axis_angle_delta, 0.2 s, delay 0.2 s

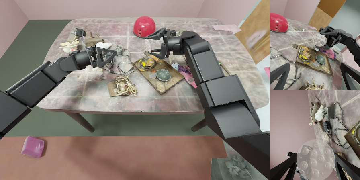R 671 -36 155, 30 90 -31, -21 -25 -94, 69. L 603 134 175, 49 -86 -12, -70 -47 54, 97. Base. Camera 219 26 532, 49 0 -87, 1 -100 0

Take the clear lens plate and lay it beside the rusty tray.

right position: 1.2 -1.0 -0.6; rotation: -0.96 -0.28 -0.07 7.9; gripper: 5.9
left position: -2.2 4.4 -0.1; rotation: 0.86 -0.07 0.50 6.6; gripper: 9.8
base: 0.0 0.0 0.0
